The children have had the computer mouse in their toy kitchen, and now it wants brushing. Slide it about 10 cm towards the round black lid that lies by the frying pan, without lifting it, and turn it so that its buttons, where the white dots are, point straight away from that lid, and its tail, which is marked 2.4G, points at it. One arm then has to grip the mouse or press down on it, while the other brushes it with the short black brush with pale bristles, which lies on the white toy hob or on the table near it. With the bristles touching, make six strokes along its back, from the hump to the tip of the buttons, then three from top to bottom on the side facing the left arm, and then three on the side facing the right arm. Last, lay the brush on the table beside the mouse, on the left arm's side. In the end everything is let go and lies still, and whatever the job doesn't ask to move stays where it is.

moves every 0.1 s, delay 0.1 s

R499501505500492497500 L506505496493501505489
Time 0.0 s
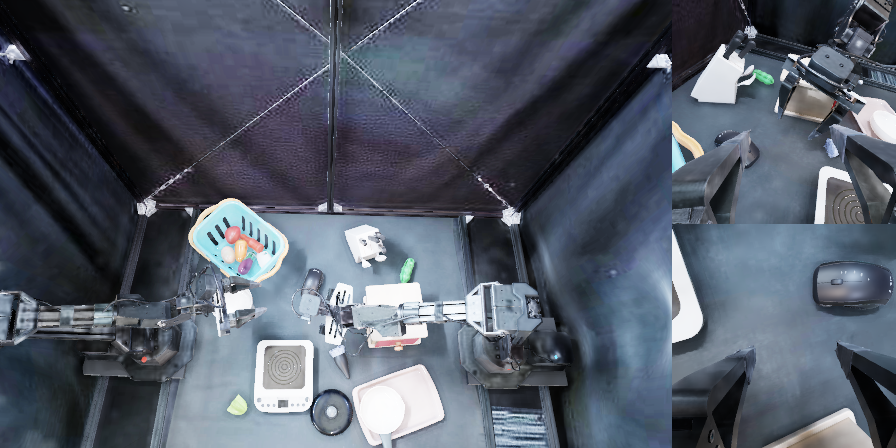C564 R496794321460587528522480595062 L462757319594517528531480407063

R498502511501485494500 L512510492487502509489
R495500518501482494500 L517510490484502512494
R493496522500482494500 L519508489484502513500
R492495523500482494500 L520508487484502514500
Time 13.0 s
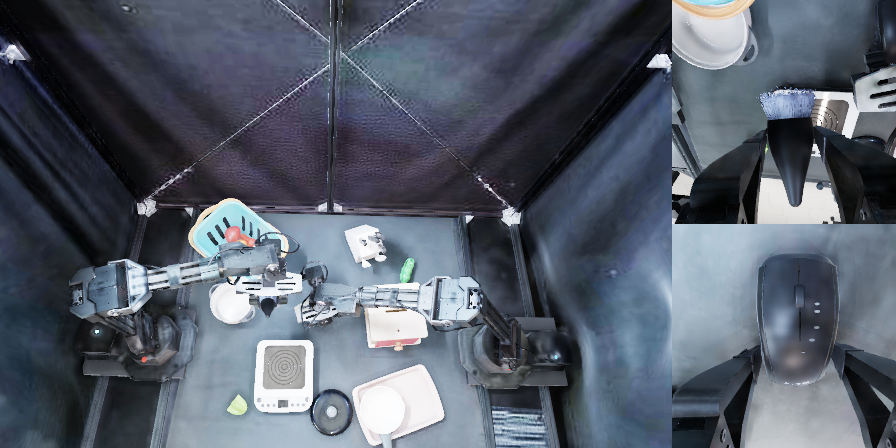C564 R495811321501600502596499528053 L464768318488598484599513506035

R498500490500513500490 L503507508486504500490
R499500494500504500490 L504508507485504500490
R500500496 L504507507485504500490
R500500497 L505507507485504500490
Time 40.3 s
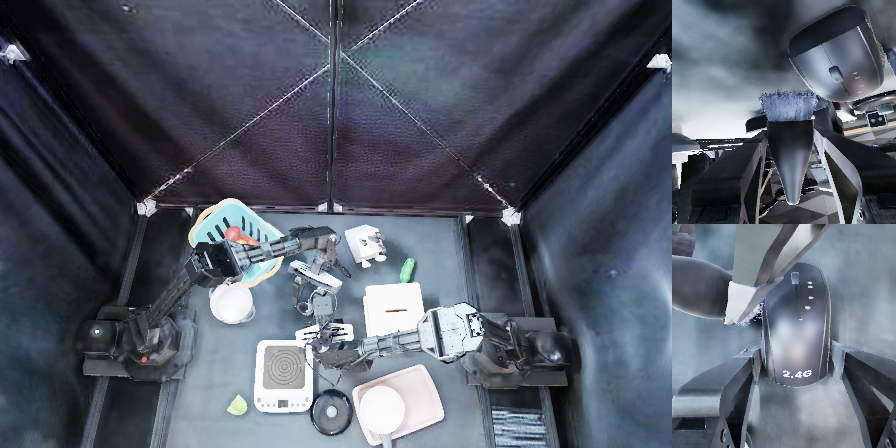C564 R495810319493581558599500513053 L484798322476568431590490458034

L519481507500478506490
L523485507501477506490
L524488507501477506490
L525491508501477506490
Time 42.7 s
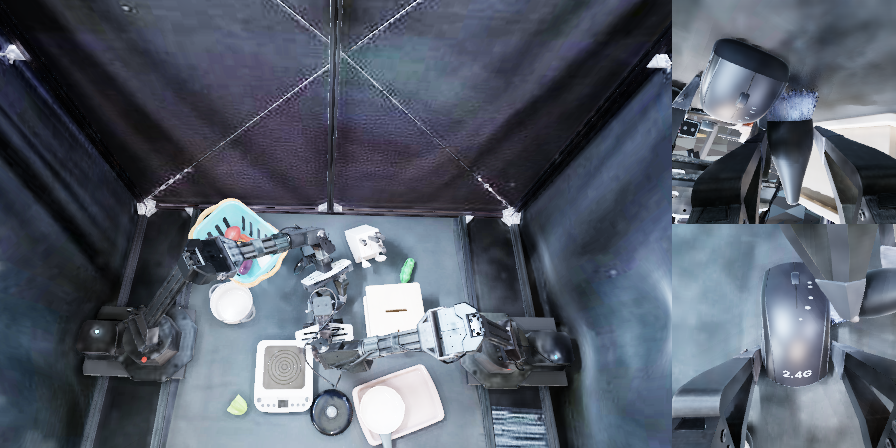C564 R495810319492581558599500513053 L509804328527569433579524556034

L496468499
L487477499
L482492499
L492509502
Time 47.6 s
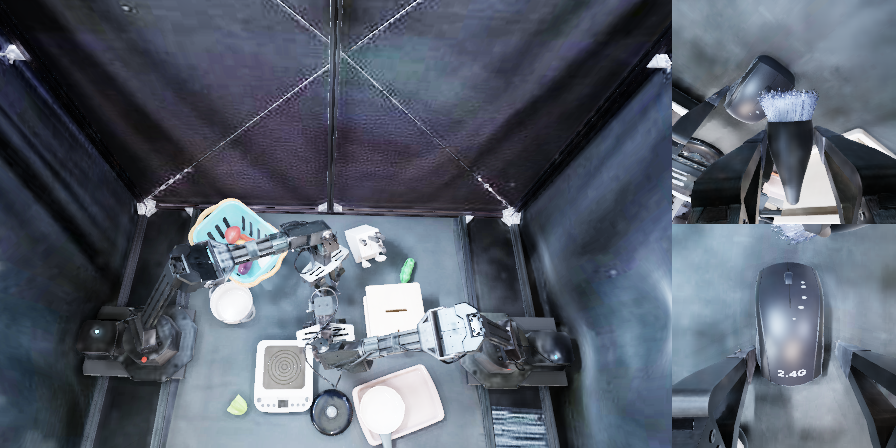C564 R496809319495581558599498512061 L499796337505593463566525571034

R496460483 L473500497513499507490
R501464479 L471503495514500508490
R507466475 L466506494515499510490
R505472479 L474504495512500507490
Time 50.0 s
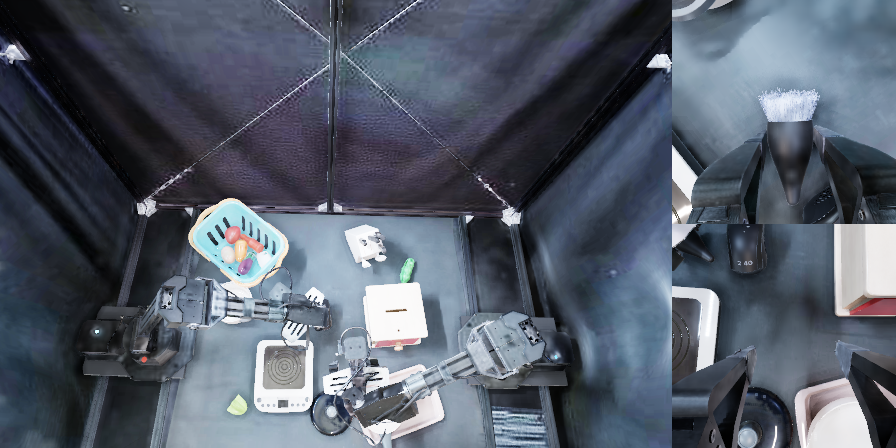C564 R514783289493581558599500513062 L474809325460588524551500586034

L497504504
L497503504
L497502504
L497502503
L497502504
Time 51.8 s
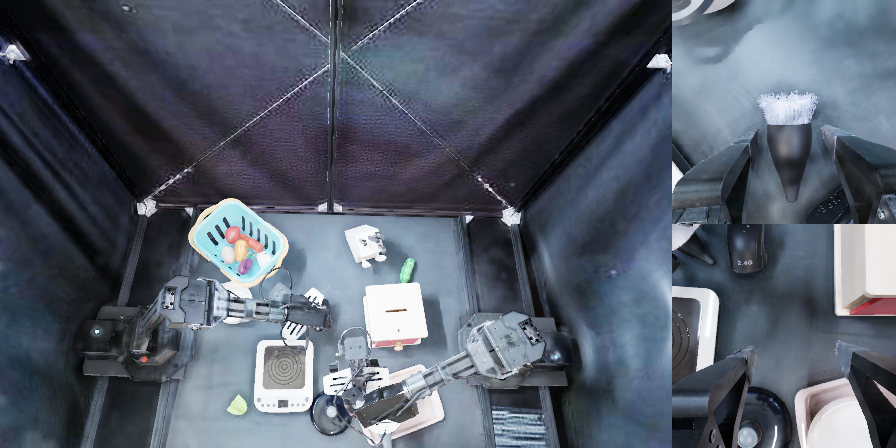C564 R514783289493581558599500513062 L473810326458587525552500585049

hold
L501495500
L503490500
L504477499
L505466499
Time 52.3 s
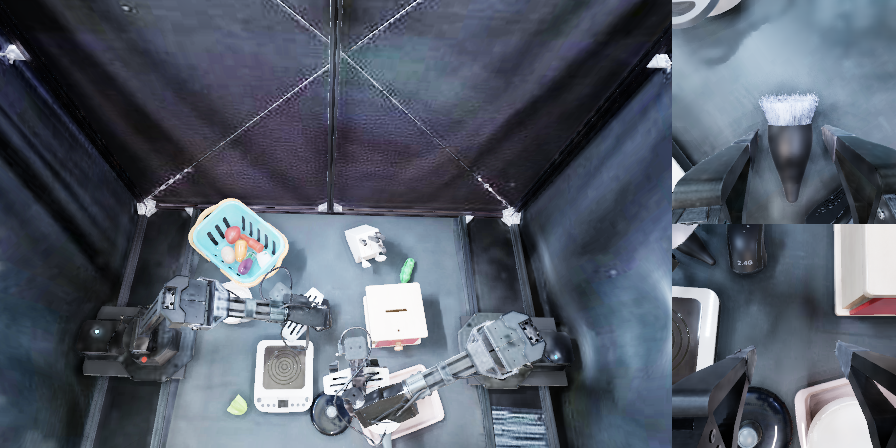C564 R514783289493581558599500513062 L472809326457587525552501586049

L507452497
L508442497
L506458497
L504477497
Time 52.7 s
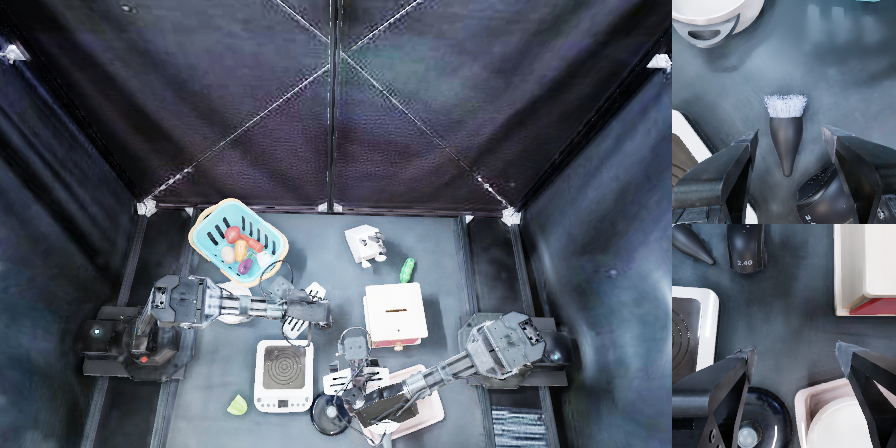C564 R514783289493581558599500513062 L473795326456586525551501586049

L504489497
L503492497
L504492497500502497500
L503495498
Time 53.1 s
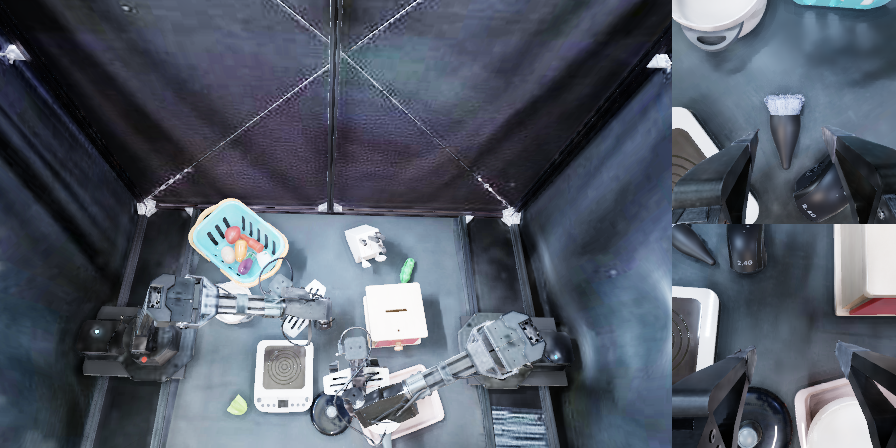C564 R514783289493581558599500513062 L474792326457587525551501586049

L502497498
hold
hold
hold
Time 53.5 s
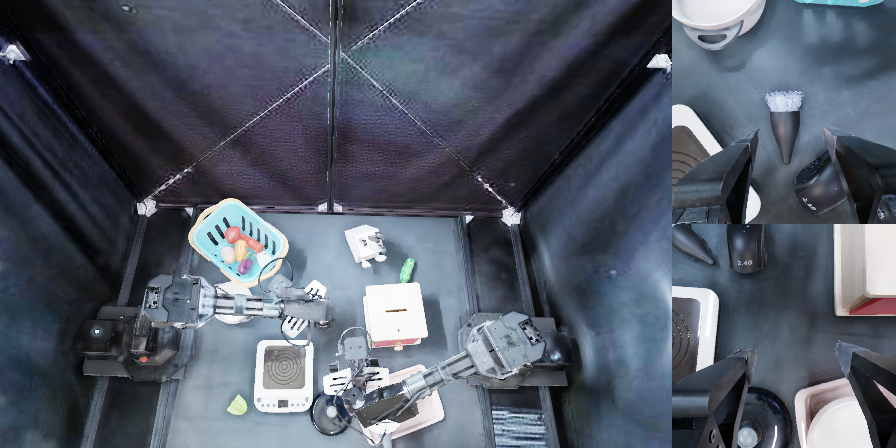C564 R514783289493581558599500513062 L474791325458587525552500586049

hold
hold
hold
hold
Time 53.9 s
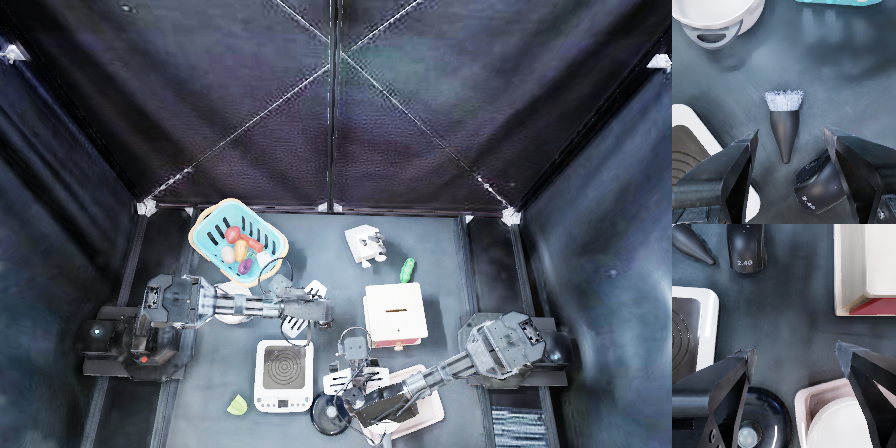C564 R514783289493581558599500513062 L474791325459588525552500585049

hold
hold
hold
hold
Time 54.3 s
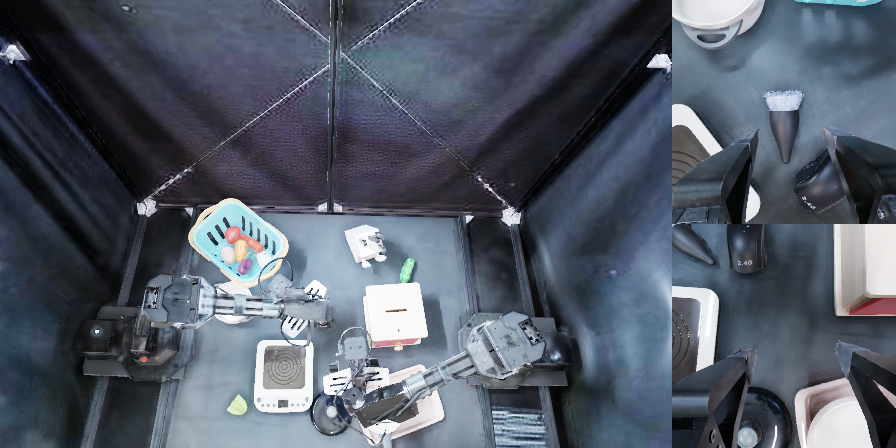C564 R514783289493581558599500513062 L474791325459587525552500585049

hold
hold
hold
hold
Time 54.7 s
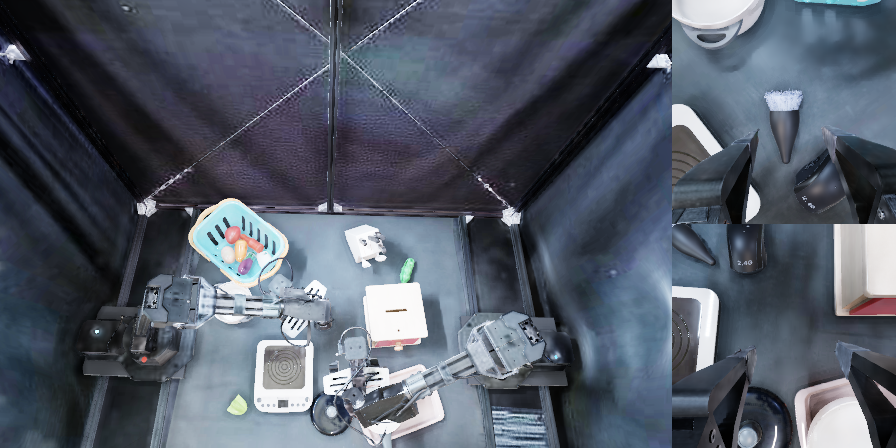C564 R514783289493581558599500513062 L474791325459587525552500585049

done
